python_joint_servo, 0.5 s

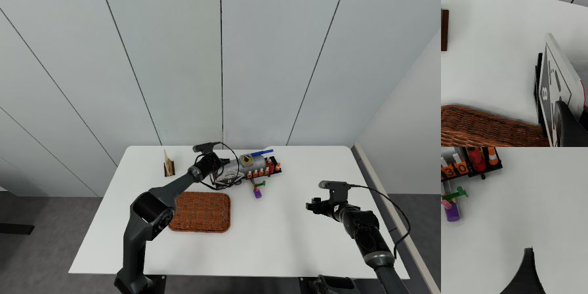R joints -4 53 -37 -6 39 2, 252 -332 253, 61 -4 -79, -7 -100 0, 60. L joints -36 119 -96 31 51 -68, 455 90 186, 48 11 -87, 25 -97 2, 4. Camera -60 24 955, 63 2 -77, 1 -100 -2
right.servo_j([-0.074, 0.930, -0.649, -0.107, 0.681, 0.038])
right.gripper.move(0.060)
left.servo_j([-0.623, 2.079, -1.673, 0.540, 0.896, -1.183])
left.gripper.move(0.004)

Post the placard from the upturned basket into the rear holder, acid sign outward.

left.servo_j([-0.618, 2.080, -1.655, 0.537, 0.872, -1.184])
left.gripper.move(0.000)
